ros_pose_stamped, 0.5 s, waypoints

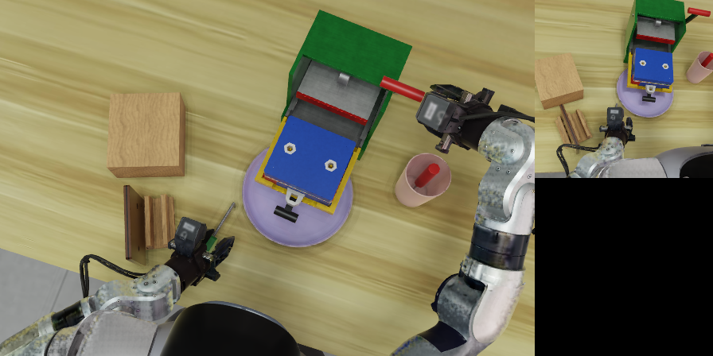R 421 -136 283, 49 53 -69, -84 8 -54, 33. L 186 101 78, 72 -28 -64, 7 94 -33, 36. Camera 73 -18 978, 25 8 -97, 31 -95 0
right_pose: {position: {x: 0.4207, y: -0.1364, z: 0.2832}, orientation: {x: -0.678, y: 0.621, z: -0.004, w: 0.393}}
right_gripper: {position: 0.0332}
left_pose: {position: {x: 0.1855, y: 0.1007, z: 0.0782}, orientation: {x: -0.033, y: 0.904, z: -0.170, w: 0.391}}
left_gripper: {position: 0.0359}

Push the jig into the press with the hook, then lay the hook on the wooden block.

right_pose: {position: {x: 0.4208, y: -0.1365, z: 0.2829}, orientation: {x: -0.678, y: 0.621, z: -0.004, w: 0.394}}
right_gripper: {position: 0.0340}
left_pose: {position: {x: 0.1244, y: 0.1336, z: 0.0438}, orientation: {x: 0.101, y: 0.922, z: -0.036, w: 0.373}}
left_gripper: {position: 0.0363}
